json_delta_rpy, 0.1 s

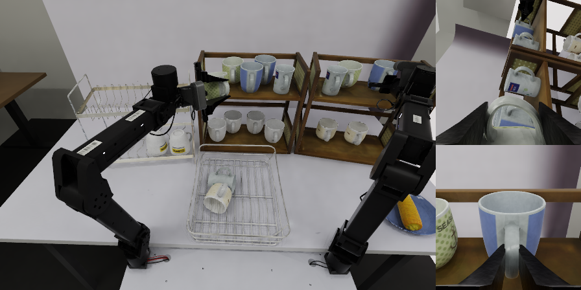R 458 -528 350, 98 -20 -9, -20 -98 -1, 13. L 322 43 380, 38 -92 1, -23 -11 -97, 51. Camera -322 50 704, 76 2 -65, 2 -100 0

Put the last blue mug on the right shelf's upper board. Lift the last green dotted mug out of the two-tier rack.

{"right": {"position": {"x": -0.2, "y": 0.0, "z": -0.9}, "grip": 0.00}, "left": {"grip": 0.12}}
